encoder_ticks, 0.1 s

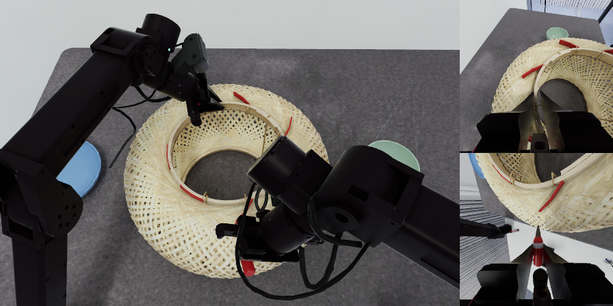R joints 53 79 79 -70 -21 51, 127 -30 214, -10 46 -88, 6 -88 -47, 17. L joints -21 125 125 -61 37 48, 444 16 197, 13 -71 -70, -98 -18 1, 10. Camera 0 0 700, 54 -1 -84, -1 -100 1
2648,2952,2946,1250,1808,2634,17,1805,3468,3466,1359,2471,2598,10

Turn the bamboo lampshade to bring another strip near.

2642,2954,2937,1264,1806,2629,0,1808,3512,3531,1301,2479,2643,0
